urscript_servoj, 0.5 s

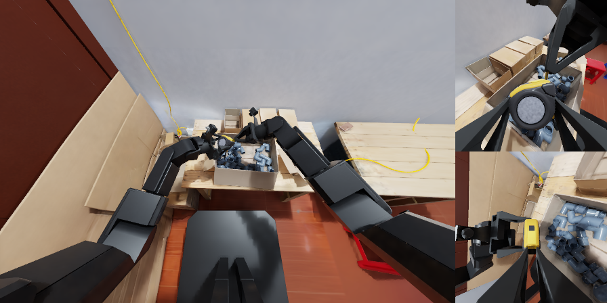R joints -24 19 34 -89 -77 -8 65, 535 -19 224, 10 81 -58, 33 -57 -75, 13. L joints 10 -14 -15 86 21 -45 -30, 536 43 192, 46 -78 -42, -85 -52 3, 67. Torso joints 85. Base. Camera 217 24 670, 50 0 -87, 0 -100 0
servoj([-0.4119, 0.3335, 0.5961, -1.5486, -1.3406, -0.1343, 1.1311]) # right
rq_move(222) # right
servoj([0.1796, -0.2391, -0.2656, 1.4955, 0.3600, -0.7792, -0.5253]) # left
rq_move(85) # left
set_torso([0.085])
set_base([0.000, 0.000, 0.0000])

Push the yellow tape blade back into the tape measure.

servoj([-0.4037, 0.3134, 0.6094, -1.5351, -1.3348, -0.1399, 1.1308]) # right
rq_move(255) # right
servoj([0.1806, -0.2392, -0.2660, 1.4931, 0.3622, -0.7872, -0.5162]) # left
rq_move(141) # left
set_base([0.000, 0.000, -0.0006])
